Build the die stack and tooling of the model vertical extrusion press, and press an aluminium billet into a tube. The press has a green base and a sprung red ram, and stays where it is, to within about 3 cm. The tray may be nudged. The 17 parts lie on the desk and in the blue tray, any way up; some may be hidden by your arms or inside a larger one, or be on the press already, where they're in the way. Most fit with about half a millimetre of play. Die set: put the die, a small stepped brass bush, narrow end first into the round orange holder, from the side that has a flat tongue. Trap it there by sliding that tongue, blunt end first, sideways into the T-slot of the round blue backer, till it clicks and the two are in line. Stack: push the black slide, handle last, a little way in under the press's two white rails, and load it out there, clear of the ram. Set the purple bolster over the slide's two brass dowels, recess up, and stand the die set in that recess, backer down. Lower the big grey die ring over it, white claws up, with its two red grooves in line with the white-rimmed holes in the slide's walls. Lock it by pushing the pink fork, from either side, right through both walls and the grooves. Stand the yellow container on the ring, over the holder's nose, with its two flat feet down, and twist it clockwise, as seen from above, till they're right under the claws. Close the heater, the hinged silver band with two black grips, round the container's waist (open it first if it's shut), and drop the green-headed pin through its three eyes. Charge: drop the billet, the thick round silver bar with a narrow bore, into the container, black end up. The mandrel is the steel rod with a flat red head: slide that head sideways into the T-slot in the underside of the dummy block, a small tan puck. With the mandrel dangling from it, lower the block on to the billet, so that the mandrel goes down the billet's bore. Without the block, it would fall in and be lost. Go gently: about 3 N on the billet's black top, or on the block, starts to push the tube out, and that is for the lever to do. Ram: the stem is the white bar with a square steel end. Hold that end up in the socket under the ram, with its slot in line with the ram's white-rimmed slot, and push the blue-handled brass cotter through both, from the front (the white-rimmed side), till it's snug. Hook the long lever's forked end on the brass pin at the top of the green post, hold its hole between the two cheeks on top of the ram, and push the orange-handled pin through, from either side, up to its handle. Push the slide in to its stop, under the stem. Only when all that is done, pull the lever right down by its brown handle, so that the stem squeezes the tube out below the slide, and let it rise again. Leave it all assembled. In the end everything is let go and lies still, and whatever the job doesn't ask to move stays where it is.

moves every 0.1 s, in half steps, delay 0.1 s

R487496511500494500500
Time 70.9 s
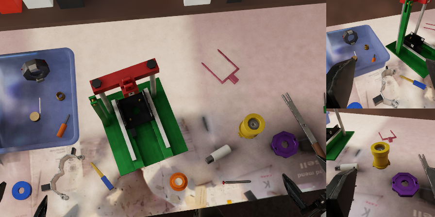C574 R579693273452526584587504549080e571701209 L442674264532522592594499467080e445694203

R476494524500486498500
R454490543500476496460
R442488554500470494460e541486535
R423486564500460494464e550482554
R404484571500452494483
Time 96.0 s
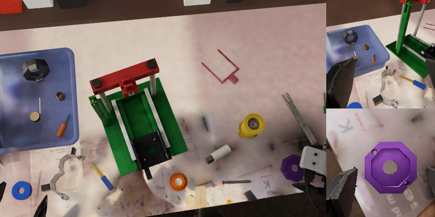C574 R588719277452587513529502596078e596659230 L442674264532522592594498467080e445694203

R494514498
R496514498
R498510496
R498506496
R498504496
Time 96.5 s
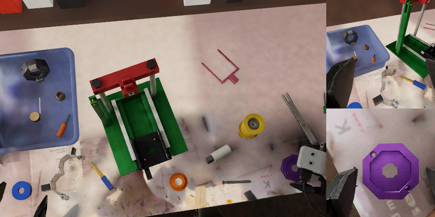C574 R587720277452587513529502596078e596660230 L442674264532522592594498467080e445694203

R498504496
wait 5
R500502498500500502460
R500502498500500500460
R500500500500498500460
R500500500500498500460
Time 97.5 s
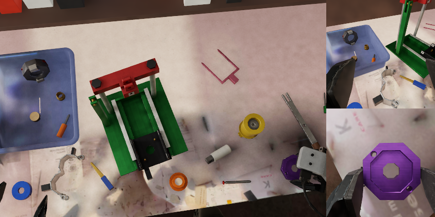C574 R587721276452587513529502596062e596661230 L442674264532522592594498467080e445694203

R500500500500500500460
R500500500502500500460
hold
hold
hold
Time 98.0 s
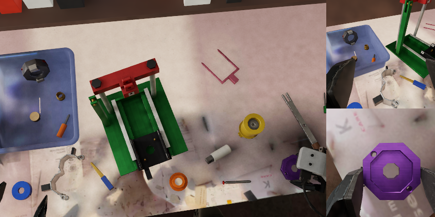C574 R587721276452587513529502596062e596660230 L442674264532522592594498467080e444693203

hold
R500482500 L499496508498504506500
R498464500500498502490 L497492514495510512500
R487448507513488509490 L496488526490518521500
R474438520527478518490 L493486534486522527500
R466436521538468525490 L497486542485528531480e463430505
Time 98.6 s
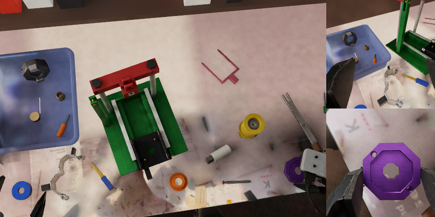C574 R586716275448585513524500597062e596658229 L442672268538531587591507458080e440688204

R468438522544464528490 L498488546485534533480e465426509
R465440517548458528490 L514500545494540524489
R463442515548454528490 L525508544503544516500
R455448514544450528490 L543530536510548499500
R448454518542450527490 L560540533515552487500
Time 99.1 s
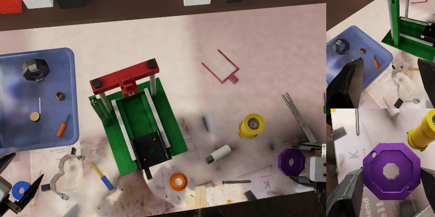C574 R578704280426565519497469595062e596665230 L446674277555542572573518434061e436681207

R438466525532450523490 L569546520514544475500
R429474532525450516490 L572546508513538469500e516540499
R410482543513450507490 L573546488507530468500e521536484
R396492546504450500490 L572542472504528470500
R378500548495454492490 L565536459500524478500
